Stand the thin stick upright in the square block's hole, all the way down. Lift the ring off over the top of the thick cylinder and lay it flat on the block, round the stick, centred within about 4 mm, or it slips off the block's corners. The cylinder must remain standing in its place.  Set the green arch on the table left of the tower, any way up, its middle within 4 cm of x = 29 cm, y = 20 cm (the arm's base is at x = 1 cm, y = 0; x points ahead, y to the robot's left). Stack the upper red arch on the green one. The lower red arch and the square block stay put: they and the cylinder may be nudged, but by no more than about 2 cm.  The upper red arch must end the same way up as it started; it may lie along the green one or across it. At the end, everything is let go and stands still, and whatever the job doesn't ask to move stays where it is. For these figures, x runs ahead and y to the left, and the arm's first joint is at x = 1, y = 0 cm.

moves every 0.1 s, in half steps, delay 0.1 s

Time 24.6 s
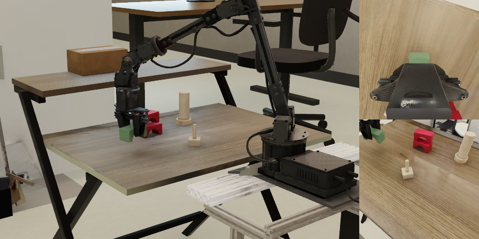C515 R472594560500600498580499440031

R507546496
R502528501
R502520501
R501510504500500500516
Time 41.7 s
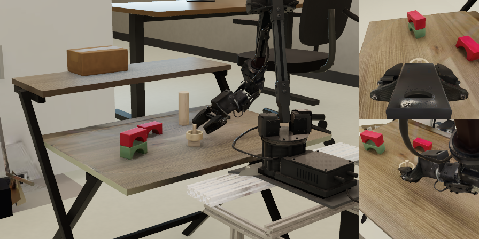C515 R514593582422548461544497410051

R544432520
R528446510
R519464507
R508484500
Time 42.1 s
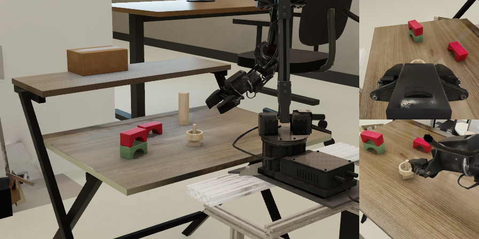C515 R521582586421548462543499410051

R503496497
hold
hold
hold
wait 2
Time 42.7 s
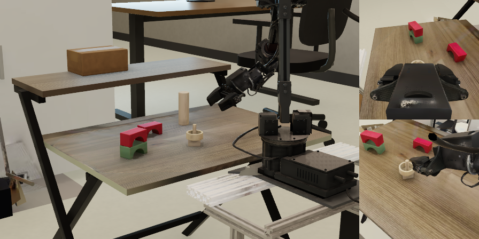C515 R521581586421548462543499410051

hold
hold
hold
hold
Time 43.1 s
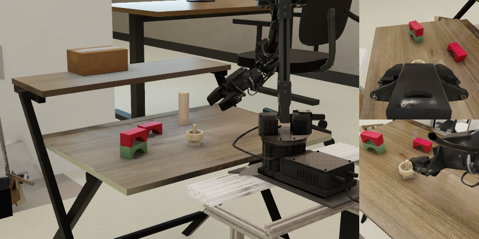C515 R522581586421549462543499410051

hold
hold
hold
hold
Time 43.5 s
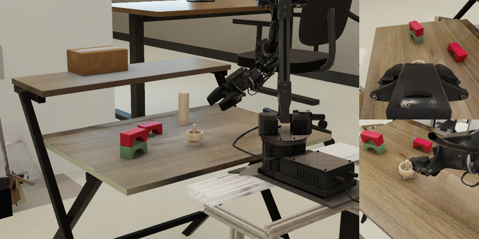C515 R522581586421549462543499410051

hold
hold
hold
hold
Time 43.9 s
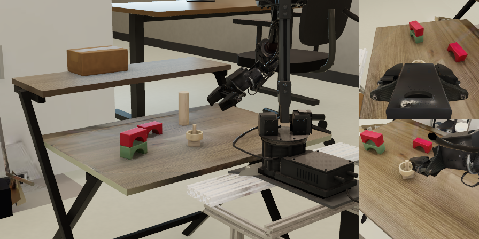C515 R522581586421549462543499410051

hold
hold
hold
hold
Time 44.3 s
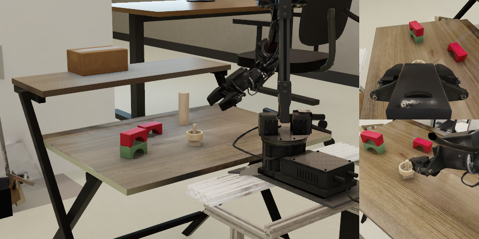C515 R522581586421549462543499410051

done
